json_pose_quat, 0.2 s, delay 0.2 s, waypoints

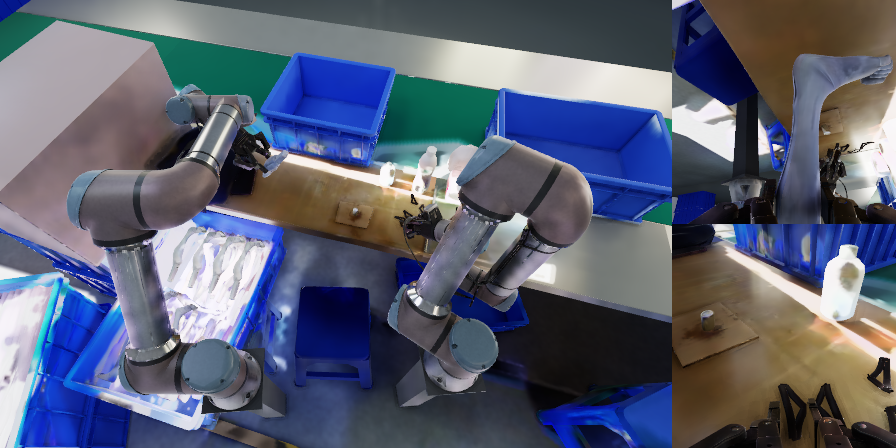R 474 -262 16, 64 45 -62, 57 -82 -1, 24. L 598 193 212, -45 -70 -56, 80 -59 10, 36. Camera -180 22 1066, 53 -3 -85, -7 -100 -1
{"right": {"position": [0.474, -0.262, 0.016], "rotation": [0.132, -0.861, -0.268, -0.413], "gripper": 0.024}, "left": {"position": [0.598, 0.193, 0.212], "rotation": [0.249, 0.799, 0.375, -0.398], "gripper": 0.036}}

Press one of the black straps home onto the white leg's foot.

{"right": {"position": [0.475, -0.262, 0.012], "rotation": [0.127, -0.860, -0.273, -0.411]}, "left": {"rotation": [0.252, 0.799, 0.373, -0.398], "gripper": 0.020}}
